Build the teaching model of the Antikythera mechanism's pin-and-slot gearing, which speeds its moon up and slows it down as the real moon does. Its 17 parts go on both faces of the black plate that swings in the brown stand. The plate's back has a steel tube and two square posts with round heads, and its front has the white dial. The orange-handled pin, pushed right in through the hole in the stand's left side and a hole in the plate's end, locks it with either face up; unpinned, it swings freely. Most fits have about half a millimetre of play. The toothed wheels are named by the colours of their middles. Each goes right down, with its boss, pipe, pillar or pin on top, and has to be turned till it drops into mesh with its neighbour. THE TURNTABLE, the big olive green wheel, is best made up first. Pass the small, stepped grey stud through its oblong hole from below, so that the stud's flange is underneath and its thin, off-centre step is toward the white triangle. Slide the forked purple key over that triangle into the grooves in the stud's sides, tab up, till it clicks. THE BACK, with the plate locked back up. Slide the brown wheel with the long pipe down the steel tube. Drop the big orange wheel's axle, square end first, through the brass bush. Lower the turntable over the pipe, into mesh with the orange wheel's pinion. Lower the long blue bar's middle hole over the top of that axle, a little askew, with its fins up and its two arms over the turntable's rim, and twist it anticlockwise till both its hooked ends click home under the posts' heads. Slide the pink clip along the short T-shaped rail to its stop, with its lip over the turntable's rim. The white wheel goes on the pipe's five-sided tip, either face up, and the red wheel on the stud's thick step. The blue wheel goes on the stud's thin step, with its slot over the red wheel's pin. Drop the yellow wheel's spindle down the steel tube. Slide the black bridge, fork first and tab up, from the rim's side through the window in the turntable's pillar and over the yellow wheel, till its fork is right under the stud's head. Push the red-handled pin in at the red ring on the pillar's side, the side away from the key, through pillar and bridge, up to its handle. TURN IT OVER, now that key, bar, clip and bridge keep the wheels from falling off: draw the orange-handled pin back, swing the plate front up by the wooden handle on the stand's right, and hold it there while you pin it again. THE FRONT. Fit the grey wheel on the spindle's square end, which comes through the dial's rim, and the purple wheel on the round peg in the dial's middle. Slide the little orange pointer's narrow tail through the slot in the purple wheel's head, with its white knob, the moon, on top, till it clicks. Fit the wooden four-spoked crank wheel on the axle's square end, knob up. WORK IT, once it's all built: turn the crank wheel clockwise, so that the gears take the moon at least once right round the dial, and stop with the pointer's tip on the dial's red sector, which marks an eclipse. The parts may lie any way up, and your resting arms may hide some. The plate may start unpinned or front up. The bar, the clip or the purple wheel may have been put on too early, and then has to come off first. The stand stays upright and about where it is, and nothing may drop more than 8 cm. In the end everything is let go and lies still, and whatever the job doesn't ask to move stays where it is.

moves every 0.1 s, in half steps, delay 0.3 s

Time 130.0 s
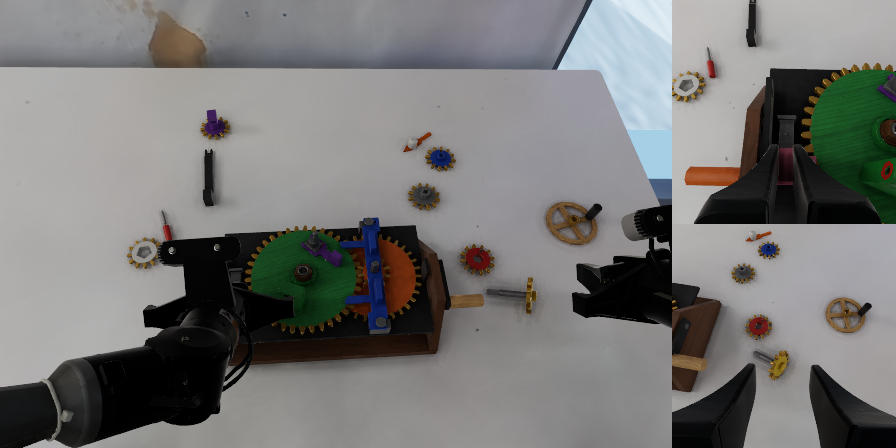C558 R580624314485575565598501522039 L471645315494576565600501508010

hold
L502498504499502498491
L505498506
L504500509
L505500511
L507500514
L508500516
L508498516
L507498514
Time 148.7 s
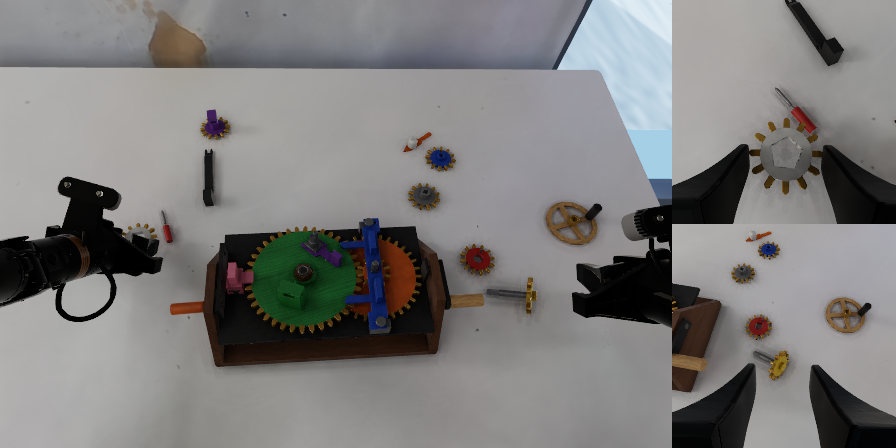C558 R580624314485575565598501522039 L431661342518577561595502469055

L586426519516500501490
L599430508513500498490
L610432494508498494490
L617432484507498492490
L619442470504498489490
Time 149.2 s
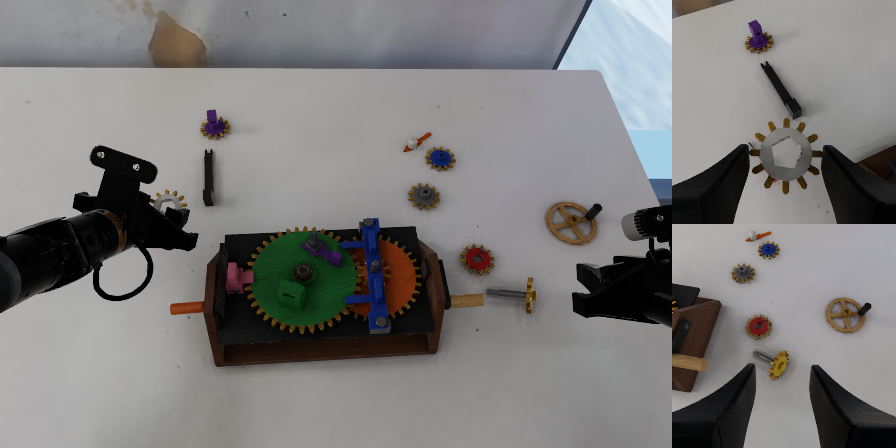C558 R580624314485575565598501522039 L450643348518568571593511466055

L616450460501498488490
L607468449495498489490
L597480443489498492490
L584498434484500494490
L576510426479502497490
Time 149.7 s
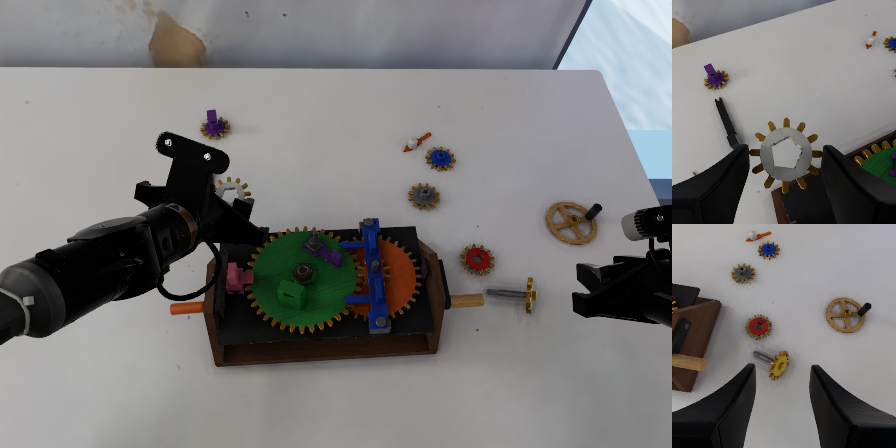C558 R580624314485575565598501522039 L476633340523565572593507464055

L566522424479506501490
L560526427478506504490
L542536449484504503490
L525546468488502503490
L511542486493502503490
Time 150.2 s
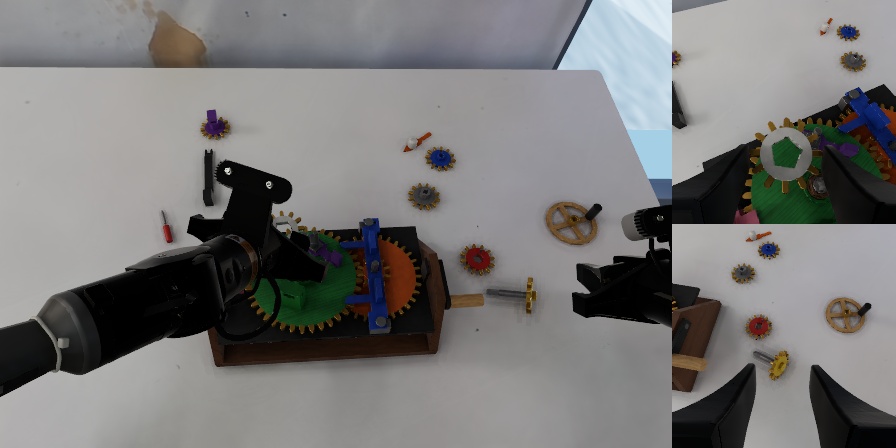C558 R580624314485575565598501522039 L490634326526573564592501462055

L505536491
L505524496
L503516496
L504514498
L504512498
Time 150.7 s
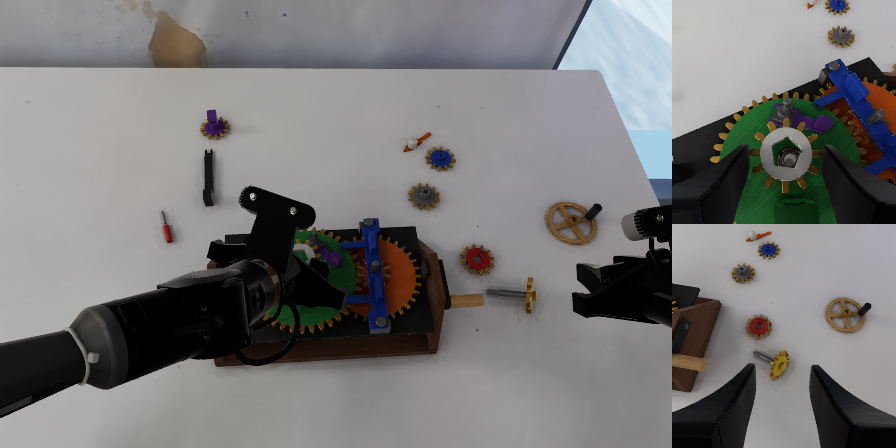C558 R580624314485575565598501522039 L493639322525576560592500462055

L502512499
L501512497
L501510497
L502506499
hold
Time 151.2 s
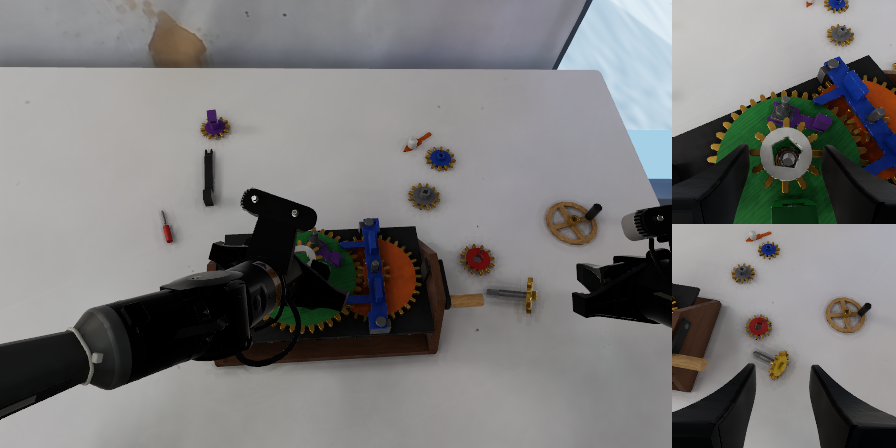C558 R580624314485575565598501522039 L493640322525576559592500461055

hold
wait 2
L499508498497500499490
L501516497493500499490
L498518496493500499490
L496518497
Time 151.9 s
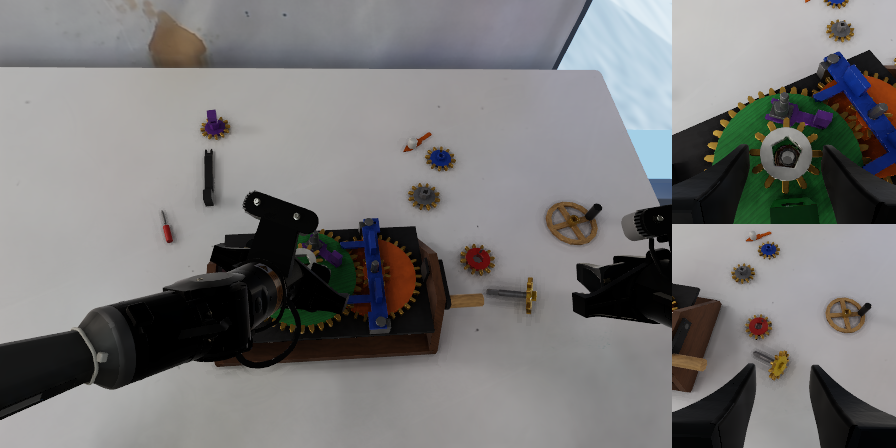C558 R580624314485575565598501522039 L494641322526577559592500460055

L495516498
L496516500
L496516502
L497516504
L497518504
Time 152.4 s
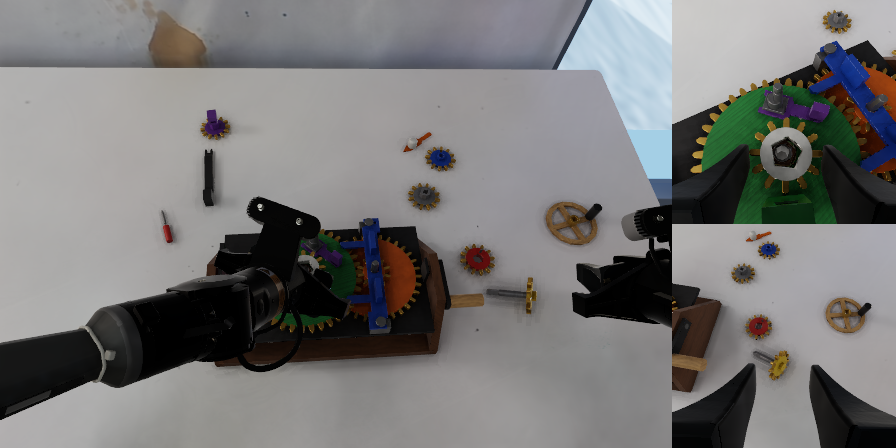C558 R580624314485575565598501522039 L494644321526578556591498459055

L496518502
L494516501
L493516499
L495518498
L495518498
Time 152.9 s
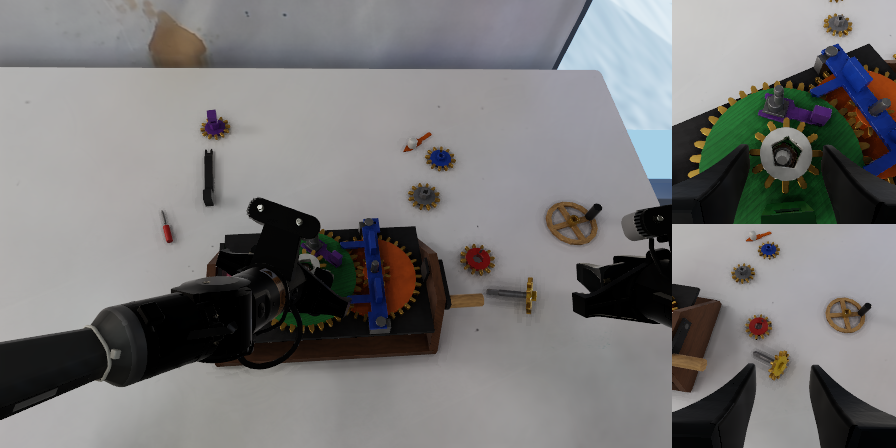C558 R580624314485575565598501522039 L494645322527577558592498460055

L495516498
L495516498
L495516498
L495516498
L495518498
L495516498
L496516497
L496516497
L495508498
L495500498
L495492498
L493486499
L493486499
L492488502
L494488501
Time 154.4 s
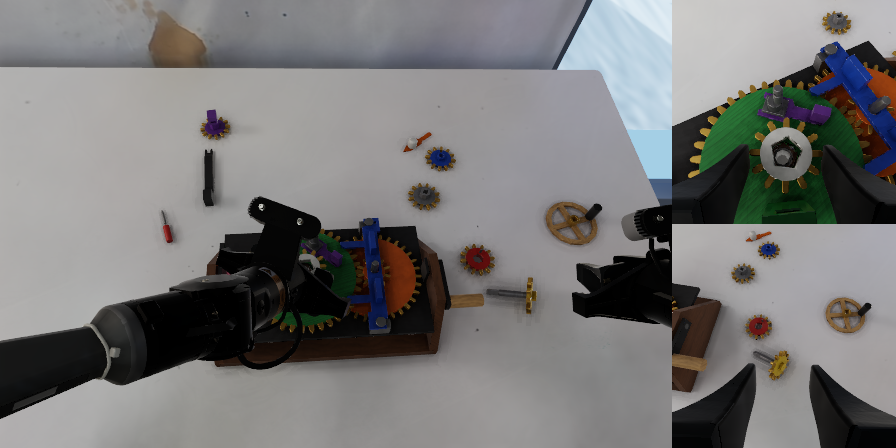C558 R580624314485575565598501522039 L494645322527578556591498458055

L492488502
L492488502
L492488502
L495488503
L499488503
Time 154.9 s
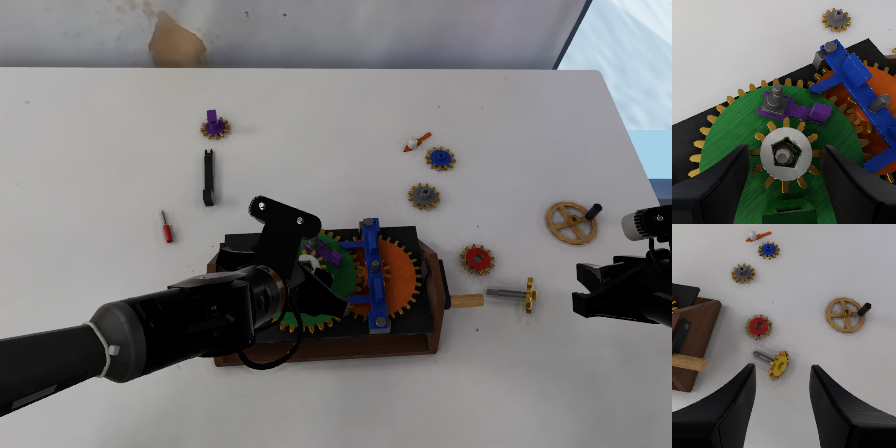C558 R580624314485575565598501522039 L494645322526579556591498459055

L502490504
L504492503
L504494503
L503496501
hold
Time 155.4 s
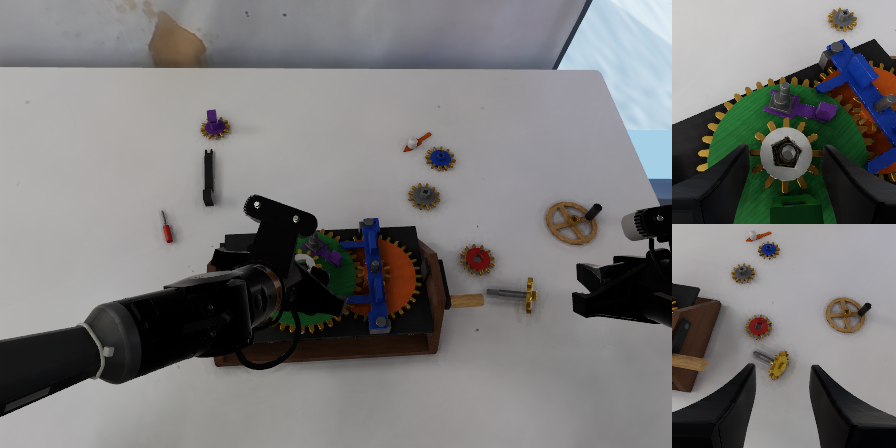C558 R580624314485575565598501522039 L493644322525579556592499460055

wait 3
L499506498
L498510496503500501490
L498516496
L499520494
L504522494
L506526495
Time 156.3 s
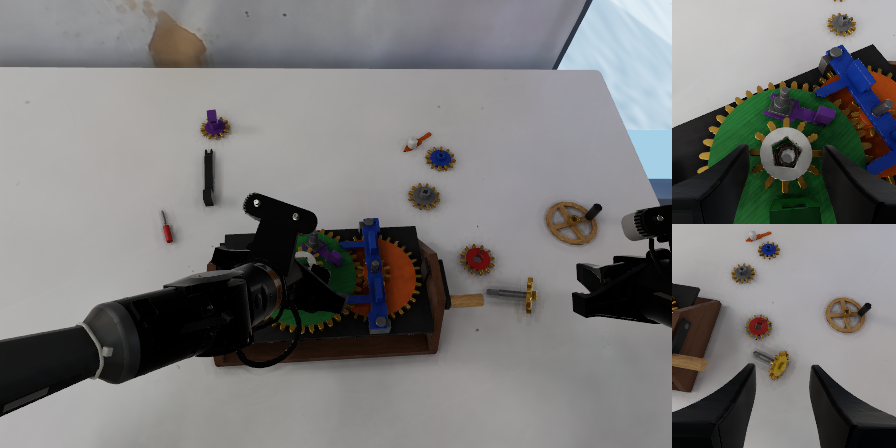C558 R580624314485575565598501522039 L493643322525578558592499462055

L506524495
L504520494
L503518492
L502518490
L502518490
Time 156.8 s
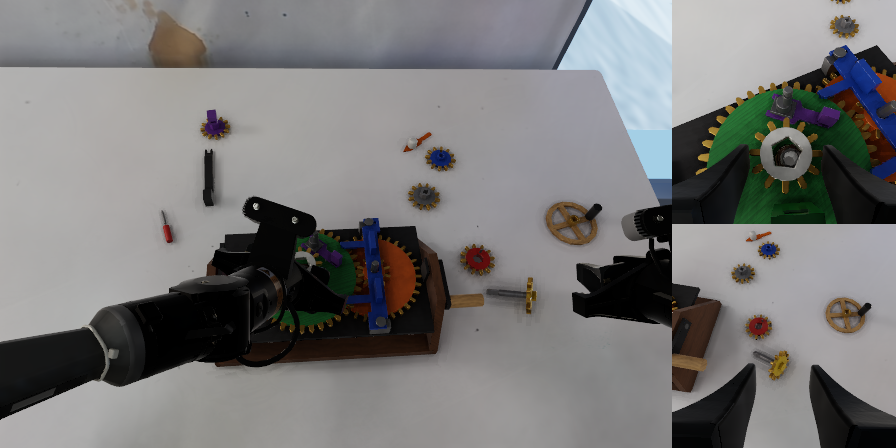C558 R580624314485575565598501522039 L493644323525577559592499462055

L500518491
L501518493
L501516493
L499516494
L499516494
